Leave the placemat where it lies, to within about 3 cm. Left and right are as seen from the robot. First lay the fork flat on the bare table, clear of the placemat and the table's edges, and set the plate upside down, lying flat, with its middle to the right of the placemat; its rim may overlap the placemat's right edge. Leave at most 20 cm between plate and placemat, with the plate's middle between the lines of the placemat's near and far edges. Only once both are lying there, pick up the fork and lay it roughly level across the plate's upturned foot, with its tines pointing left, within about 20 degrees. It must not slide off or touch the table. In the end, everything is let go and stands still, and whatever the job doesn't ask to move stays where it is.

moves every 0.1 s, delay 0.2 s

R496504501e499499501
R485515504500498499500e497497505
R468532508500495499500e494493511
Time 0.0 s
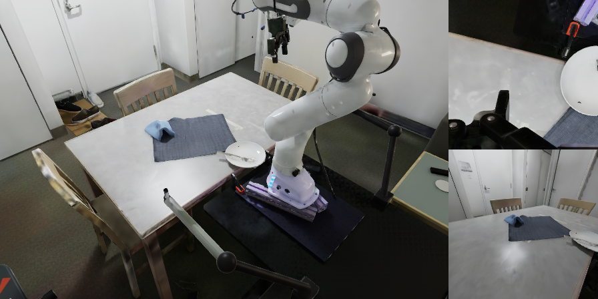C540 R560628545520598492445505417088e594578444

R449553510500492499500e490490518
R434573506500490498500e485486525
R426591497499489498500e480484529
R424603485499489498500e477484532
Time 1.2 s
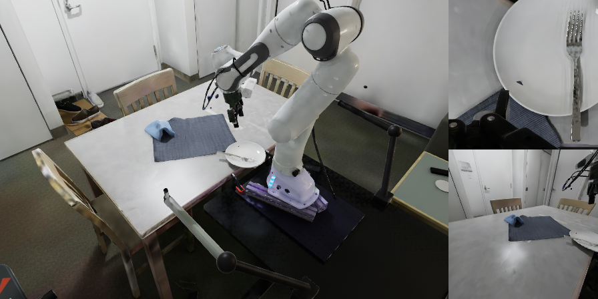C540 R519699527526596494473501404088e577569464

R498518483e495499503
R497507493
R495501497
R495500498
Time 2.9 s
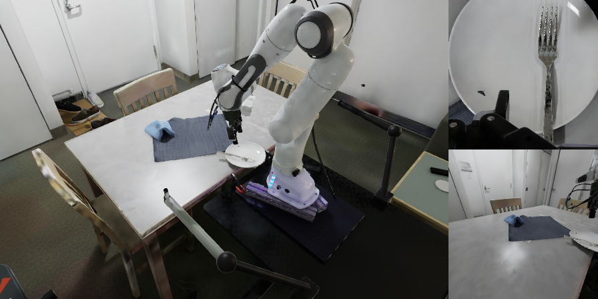C540 R518711517525597493474500403088e573568467

hold
hold
R499511501500499499460
R497521501500499499460
R495535502500499499460
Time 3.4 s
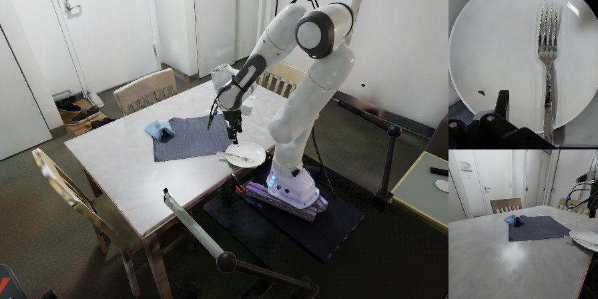C540 R518711517525597493474500403087e573568467

R494546502500499499460
R495543503500499498462
R496547504499499497472
R496549506499499497481
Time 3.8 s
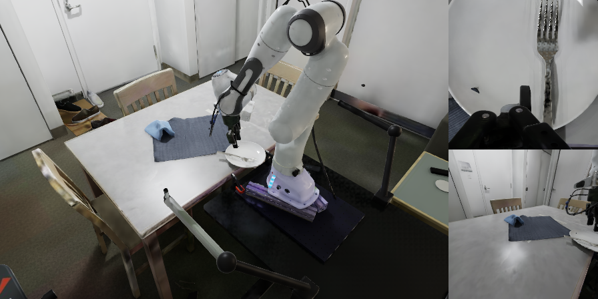C540 R517718516523597494475500403053e566568472

R495542507500499497490
R496540508500499497500
R497538509
R498528509
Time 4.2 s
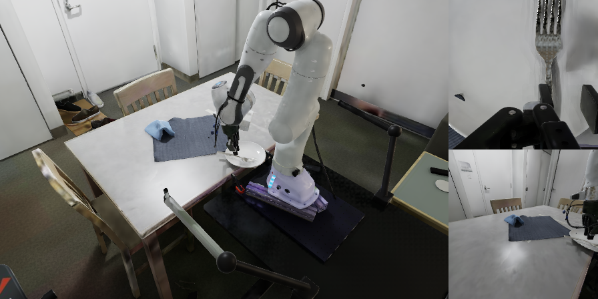C540 R516729515523597494475500403029e554569481

R499520508
R499512509
R499507509
R499505509500500499470
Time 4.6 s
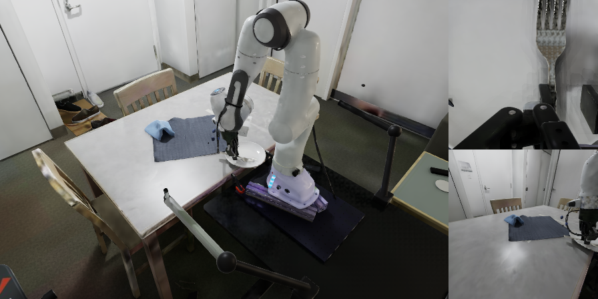C540 R515736515524597493475500403029e546571488

R500505509500499499470
R501505507500500499472
R501504505500500499481
R501503502500500499490
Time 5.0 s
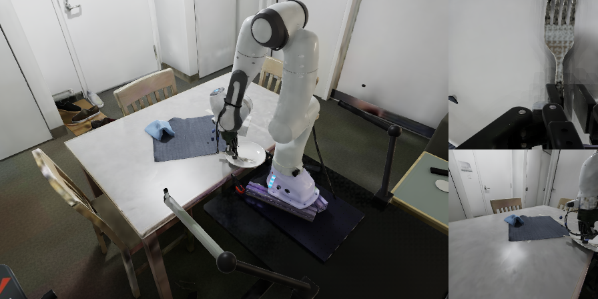C540 R515737517525597494475500403014e545572489

R501503500500500499491
R501503500500500500492
R501503500499500500492
R501503499
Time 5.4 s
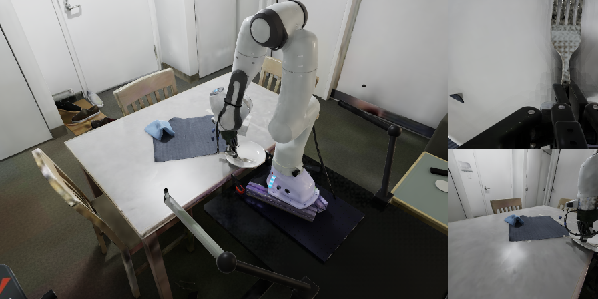C540 R515737518525597494475500403008e544572489

R501503499
R501503499
R501503499
R501494499
R501484499
R501469499
R502453499
R502456498
R501465495
R502478491
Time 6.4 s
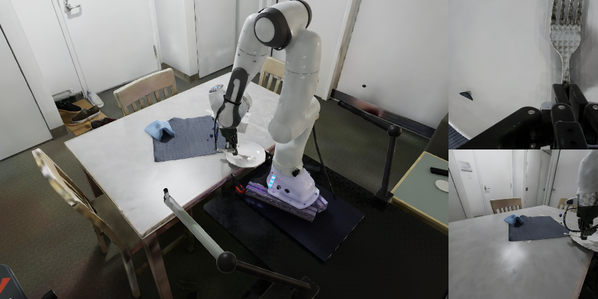C540 R515732519526596494474501403008e548571487

R505487488498498500492
R506492487497498500492
R505493488497498500492
R503492491
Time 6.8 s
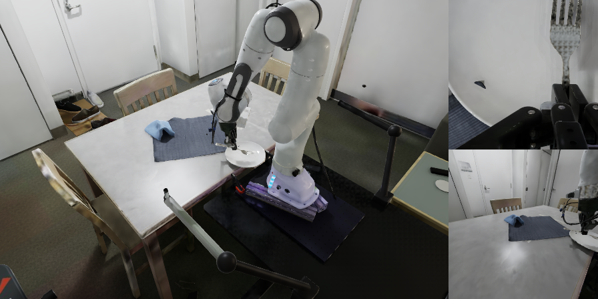C540 R514727520525597495474502403008e554569482

R502493494
R501495497
R500498499
hold
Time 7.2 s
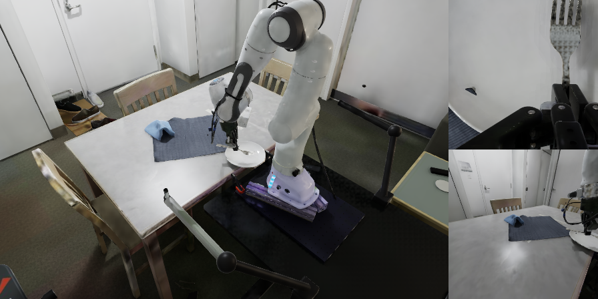C540 R515726518525597493475500403008e556568480

hold
R499502501
R499502501
R499502501
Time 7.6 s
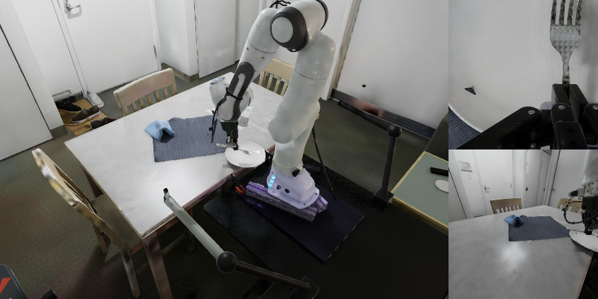C540 R515725517525597493476500403008e557568479

R499502501
R499502501
R499502501
R499502501
R499501501
R498501501
R498500502
R498500502
hold
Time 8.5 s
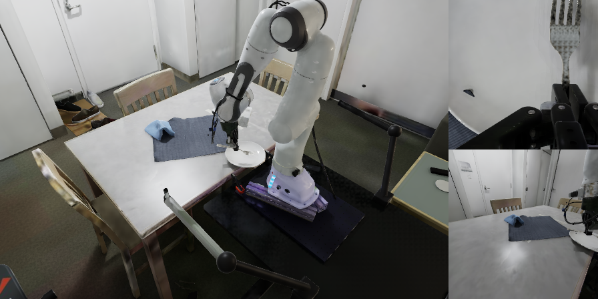C540 R516725517525597493476499403008e557568479

hold
hold
hold
hold
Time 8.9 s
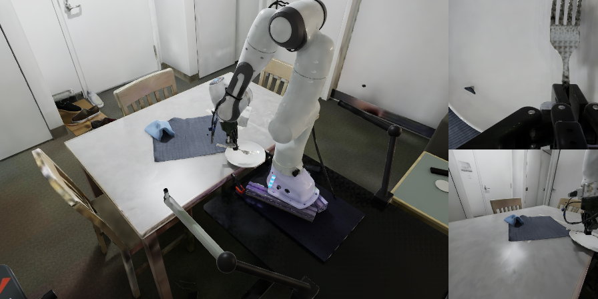C540 R515725518525597493476499403008e556568479

R500500505500503500492e498500502
R500499518500511499492e494502509
R503498539500524499492e488504519
R509499564499538498492e483507533
R520500587498550496492e479512547
R534503604497560495492e480517561
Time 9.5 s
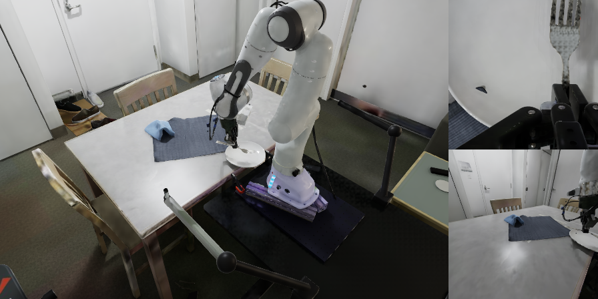C540 R515724523523597490463499407008e555569482

R551507615496566495492e485524573
R569512618494570495492e496530581
R585516614493571496492e508536585
R561516578494550497492e508529563
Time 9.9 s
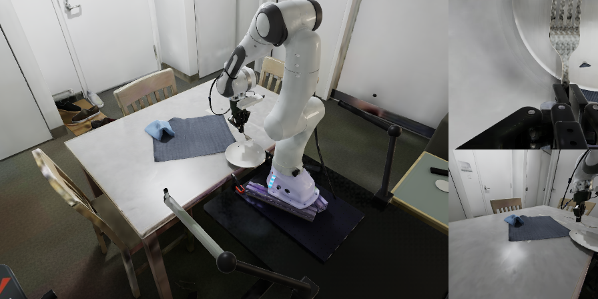C540 R526723553513596477417498445008e553572496

R569517570494549497492e517532560
R575517562493550498492e525534555
R588515561493553499492e534536552
R595514555494549500492e540536547
